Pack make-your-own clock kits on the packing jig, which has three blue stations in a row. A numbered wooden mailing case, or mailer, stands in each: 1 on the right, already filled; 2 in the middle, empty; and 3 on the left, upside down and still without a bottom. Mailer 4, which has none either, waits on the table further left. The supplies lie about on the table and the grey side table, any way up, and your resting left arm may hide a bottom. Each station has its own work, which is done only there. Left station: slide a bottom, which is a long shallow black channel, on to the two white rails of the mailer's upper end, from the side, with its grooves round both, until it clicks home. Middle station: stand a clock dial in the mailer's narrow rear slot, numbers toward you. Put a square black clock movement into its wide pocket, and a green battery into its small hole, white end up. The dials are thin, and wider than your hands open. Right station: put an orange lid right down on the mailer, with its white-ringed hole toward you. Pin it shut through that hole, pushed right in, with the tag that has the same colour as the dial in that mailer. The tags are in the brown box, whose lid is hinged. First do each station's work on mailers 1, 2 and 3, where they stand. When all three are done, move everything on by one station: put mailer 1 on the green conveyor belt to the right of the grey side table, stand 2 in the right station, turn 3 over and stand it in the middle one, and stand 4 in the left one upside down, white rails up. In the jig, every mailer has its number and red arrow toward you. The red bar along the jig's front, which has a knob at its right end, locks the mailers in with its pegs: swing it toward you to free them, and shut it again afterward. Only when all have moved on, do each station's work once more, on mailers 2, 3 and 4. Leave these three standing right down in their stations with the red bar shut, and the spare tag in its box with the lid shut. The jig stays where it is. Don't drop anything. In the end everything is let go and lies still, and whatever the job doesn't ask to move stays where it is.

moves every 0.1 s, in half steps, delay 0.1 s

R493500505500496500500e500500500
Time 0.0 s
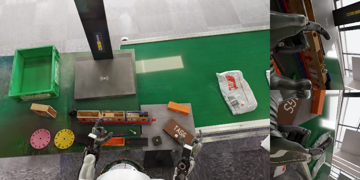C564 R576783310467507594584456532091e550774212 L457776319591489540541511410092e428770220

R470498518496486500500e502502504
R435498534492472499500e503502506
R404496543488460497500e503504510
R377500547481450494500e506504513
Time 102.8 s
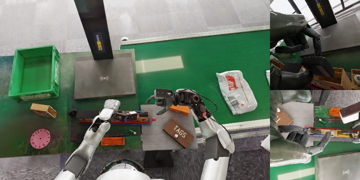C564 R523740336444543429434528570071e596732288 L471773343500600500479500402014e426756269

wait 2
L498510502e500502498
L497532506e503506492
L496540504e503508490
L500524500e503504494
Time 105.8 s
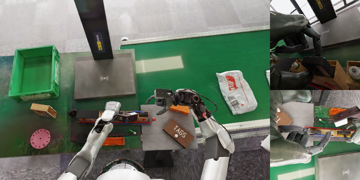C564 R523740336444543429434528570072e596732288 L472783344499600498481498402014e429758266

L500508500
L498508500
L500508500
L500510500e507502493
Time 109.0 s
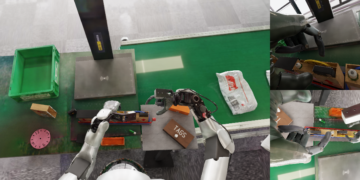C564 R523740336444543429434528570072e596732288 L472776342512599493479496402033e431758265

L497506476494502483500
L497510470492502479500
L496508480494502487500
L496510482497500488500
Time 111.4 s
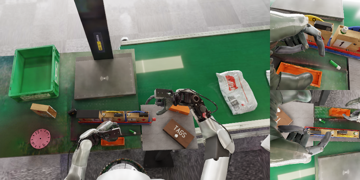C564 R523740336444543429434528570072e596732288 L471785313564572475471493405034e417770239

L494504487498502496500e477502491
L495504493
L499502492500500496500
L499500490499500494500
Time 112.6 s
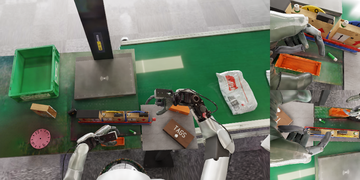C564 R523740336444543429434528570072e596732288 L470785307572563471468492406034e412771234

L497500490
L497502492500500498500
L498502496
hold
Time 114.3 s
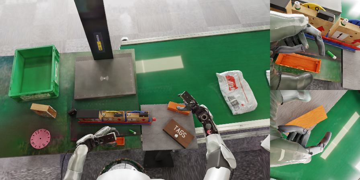C564 R576793362422562511521509597072e602751269 L469785306574561470468493406034e412771232

R604580462511520471500e512522460
R563548473506510481500e507512477
R525520487501504494500e503504490
R506504497
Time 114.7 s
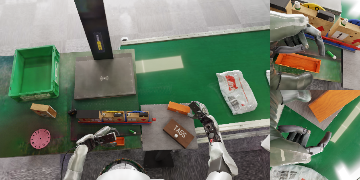C564 R590804356433571522531500595072e604754263 L469785306574561470468493406034e412771232

hold
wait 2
R498506500
R496512502
R492512503
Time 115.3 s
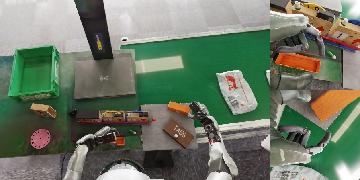C564 R591805356433571522531500595072e604755263 L469785306574561470468493406034e412771232

R490510503
R492510503
R493508505
R493506505
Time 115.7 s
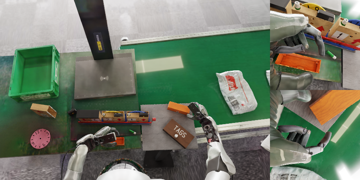C564 R589808356433571521531501595072e602755265 L469785306574561470468493406034e412771232

R493506505
R494506503
R494506503
R494506503
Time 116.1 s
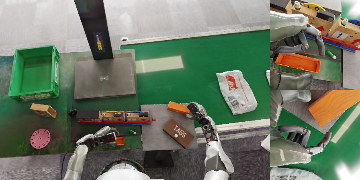C564 R589809357433571521531501595072e600756266 L469785306574561470468493406034e412771232

R494506505
R494506505
R493506505
R492506503
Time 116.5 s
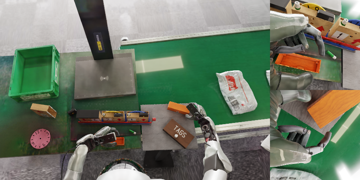C564 R588811357433571521531501595072e598756267 L469785306574561470468493406034e412771232

R492506503
R496504502
R496500504502500500460
R498498504502500500460
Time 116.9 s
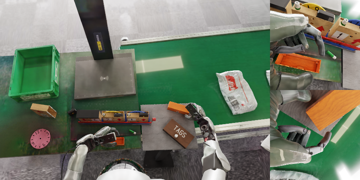C564 R587812357433571522531500595055e597756268 L469785306574561470468493406034e412771232

R498498502502500500460
R498498502502500500460
R498498502500500500460
R498498500500500500460
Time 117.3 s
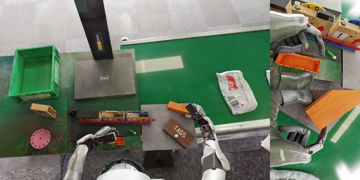C564 R587812357433571522531500595045e597756268 L469785306574561470468493406034e412771232

hold
hold
hold
hold
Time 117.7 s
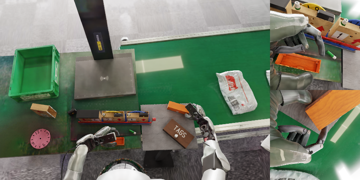C564 R587812357433571522531500595045e597756268 L469785306574561470468493406034e412771232

R500490500
R500476500
R502470500
R504474500
R502486500
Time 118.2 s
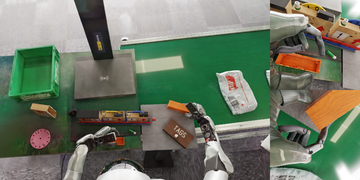C564 R587808357433571522531500595045e600756265 L469785306574561470468493406034e412771232

R502496500
hold
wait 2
R476496503498496502490e494504501
R412488508497486506490e476512505
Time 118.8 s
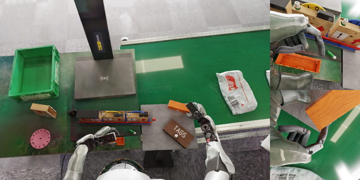C564 R587807358433571522531500595045e600756265 L469785306574561470468493406034e412771232

R332470509493474511490e451524512
R277446508493466513490e427532514
R265416501499464508490e411534514
R282394493502470504490e403532511
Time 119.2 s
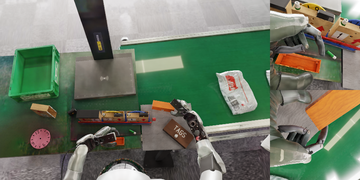C564 R549797359427569504511506599045e589761267 L469785306574561470468493406034e412771232

R321382488506480499490e402526507
R370388487510488497490e410520502
R416408488508496497490e427512498
R455444491504500500490e453508497
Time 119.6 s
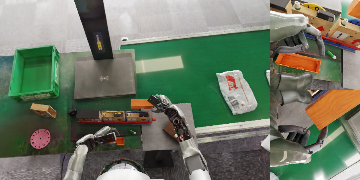C564 R523778357429571500502502600045e574765268 L469785306574561470468493406034e412771232

R479476496e480502498
R494496499
hold
hold
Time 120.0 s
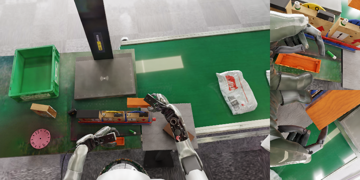C564 R520773357429571501502500600045e569766267 L469785306574561470468493406034e412771232

hold
R492502481e496510484
R484510446e487528453
R482516417e479540426
R488516427e482534434
R494510462e492516465
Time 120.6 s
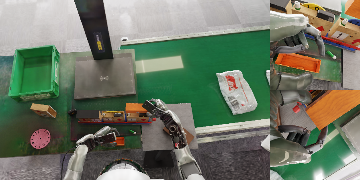C564 R517774346430571501502500600045e567770260 L469785306574561470468493406034e412771232

R499504490
hold
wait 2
R504508498504498502490
R508516497508498503490
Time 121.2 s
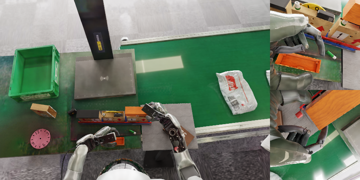C564 R517775343429570501501500600045e566772256 L469785306574561470468493406034e412771232

R510522497506498501490
R505520493506498503490
R503518494511500505490e495508478
R505520491509500505490e495508476
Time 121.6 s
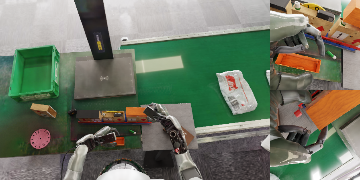C564 R518777343427568505500493600045e568773253 L469785306574561470468493406034e412771232

R503516494507500505490
R502514498
R502516498
R500514498
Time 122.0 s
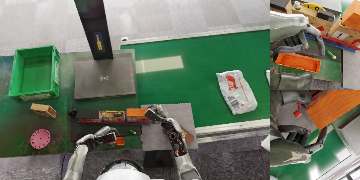C564 R519780342426566508501488599045e567774250 L469785306574561470468493406034e412771232

R500510498
R496506502
R494504505
R491502507
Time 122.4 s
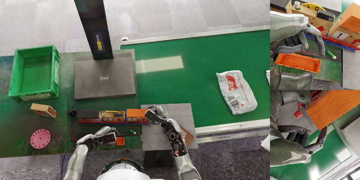C564 R519782342426566508501489599045e567774250 L469785306574561470468493406034e412771232

R493500507494500501490
R495502507488500499490
R497500508486500500490
R497500508486500498490
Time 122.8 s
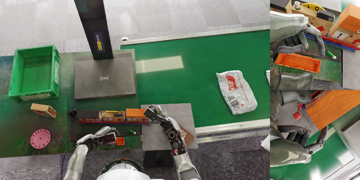C564 R518783343426567504501495600045e566774252 L469785306574561470468493406034e412771232

R497500506494500497490
R496498504500498496490
R498500500499498494490
R498500500499500492490
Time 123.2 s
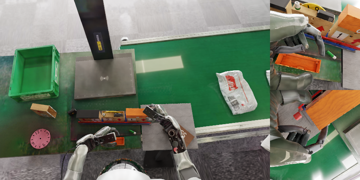C564 R517783343428569501501500600045e565773254 L469785306574561470468493406034e412771232

R498502500
R500504500e487502495
Re489502495
hold
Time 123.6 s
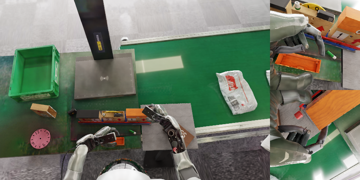C564 R518783343430571501501499600045e565773254 L469785306574561470468493406034e412771232

hold
hold
R498506498
R500508500
R500510500500498502490
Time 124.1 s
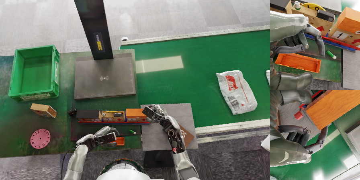C564 R518784343430571501501500600045e564773253 L469785306574561470468493406034e412771232

R500510500
R500506500
R500506500
R502508500
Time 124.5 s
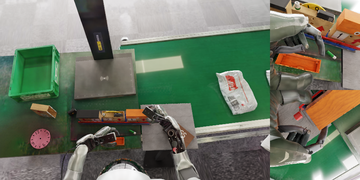C564 R517785343429570500500499600045e564773253 L469785306574561470468493406034e412771232

R502512500
R500508500
hold
hold
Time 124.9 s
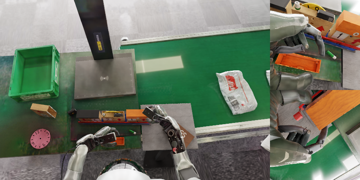C564 R518787343429570501500499600045e564773253 L469785306574561470468493406034e412771232

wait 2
R500502500500500500528
R500502500500500500528
R500502500500500500521
R500500500502500500506
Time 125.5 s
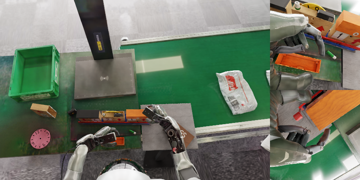C564 R518787343429570500500499600062e564773253 L469785306574561470468493406034e412771232

hold
hold
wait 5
R500488498500498496500e498500502
R498464498501494488500e493496511
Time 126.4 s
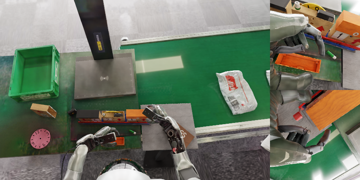C564 R518787343430571501500499600063e564773253 L469785306574561470468493406034e412771232

R500434498503494475500e488492519
R506416499508494469500e485490526
R512420497511496471500e487490524
R514444498508500479500e490492517
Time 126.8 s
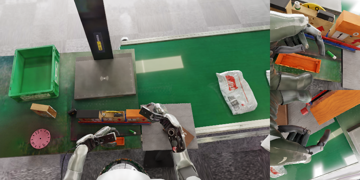C564 R518776342444583499495498600063e563772256 L469785306574561470468493406034e412771232

R506472501503502492500e495496509
R502490504
R500494502
R500494502
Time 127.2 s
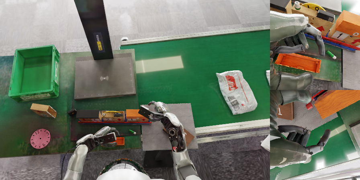C564 R520771341449586501495496600064e562771258 L469785306574561470468493406034e412771232

R500496502
R500496502
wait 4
R506506497502500496500e506502497
R519528490502500480500e519504490
R540558477501498460500e536508480
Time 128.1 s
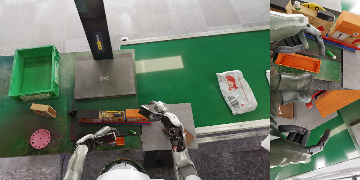C564 R521771342452588502495495600064e563771257 L469785306574561470468493406034e412771232

R562580465502498443500e553512468
R579590453504496433500e568510458
R590594441505492425500e577508451
R595588433505488421500e581502448
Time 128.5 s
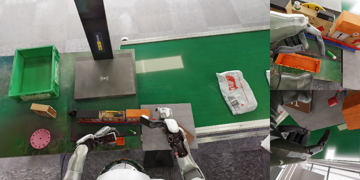C564 R536788333498600506491493599064e575773250 L469785306574561470468493406034e412771232

R594574429505486421500e583494448
R590560427506482427500e579488451
R581546432505482435500e571484454
R563534438502484447500e560484461
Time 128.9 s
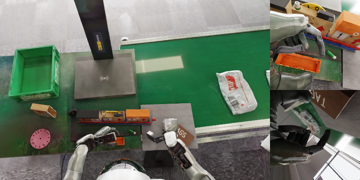C564 R551798322542590513479495598064e588772242 L469785306574561470468493406034e412771232

R545522451502486462500e545484471
R529514469501490476500e528490481
R512508484499496490500e513496490
R503504492
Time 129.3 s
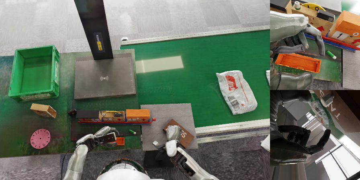C564 R559802315561577519471499596064e596770237 L469785306574561470468493406034e412771232

R502504496
R502504496
R502504496
R500504496
R500504498
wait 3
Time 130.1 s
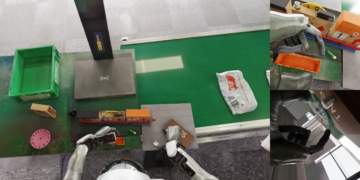C564 R560802314561577519471500596064e596769237 L469785306574561470468493406035e412771232

hold
R502508500500500498479
R504512500500500498479
R506514501500500500489
R506512503
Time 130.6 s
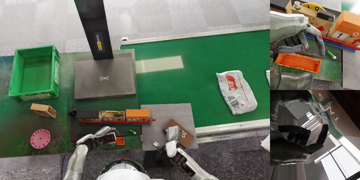C564 R560804314562576519470500596046e596769237 L469785306574561470468493406035e412771232

R506512501
R506510501
R506510501
R506508501
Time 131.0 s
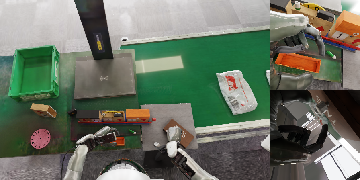C564 R561806314562576519470500596046e597769236 L469785306574561470468493406035e412771232

R504506502
R504508502
R504508502
R504508502
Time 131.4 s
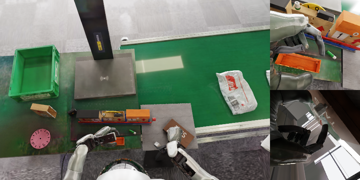C564 R562808314562576519471500596046e597769236 L469785306574561470468493406035e412771232

R504508502
R504508502
R504508502
R504508502
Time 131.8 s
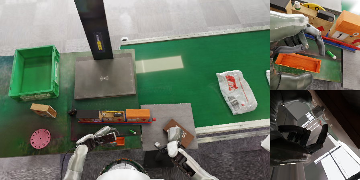C564 R563809315562576519471500596046e597769236 L469785306574561470468493406035e412771232

R504506502
R502502500500500498460
R500500500500500500460
R500500500500500500483
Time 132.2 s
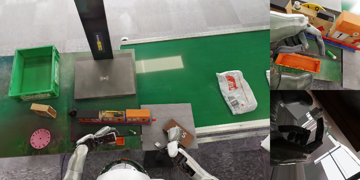C564 R563810315562576519471501596019e597769236 L469785306574561470468493406035e412771232

R500500502500500500485
R500500502500500500485
R500500500500500500485
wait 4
R502490504489500509490
R505480507480500520490
R509472511477500525490
R510472513476500523490
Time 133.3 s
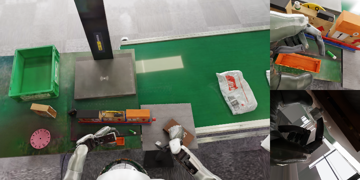C564 R564808315554583510470507595019e599768238 L469785306574561470468493406035e412771232

R512472515476500523490
R512474515476500523490
R514474517476500523490
R514476518476500523490
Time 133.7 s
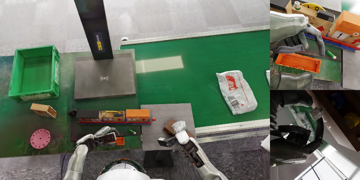C564 R566804317539592494468520593019e601766243 L469785306574561470468493406035e412771232

R516478520476500523490
R519478522476502523490
R519480522476502523490
R519482522476502521490
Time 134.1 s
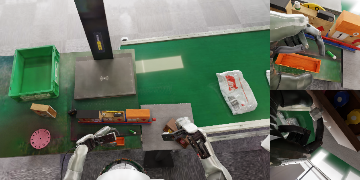C564 R569800321521594474462532587019e602763250 L469785306574561470468493406035e412771232

R514488517487502514490
R514490515489502511490e517476526
R514490517485500514490e520470532
R516490518485500512490
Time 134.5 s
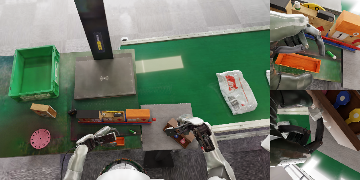C564 R570798323511593464459537584019e604759255 L469785306574561470468493406035e412771232

R514492517487500512490
R514492515487502512490
R514494515487502512490
R512494513489500509490e513472525
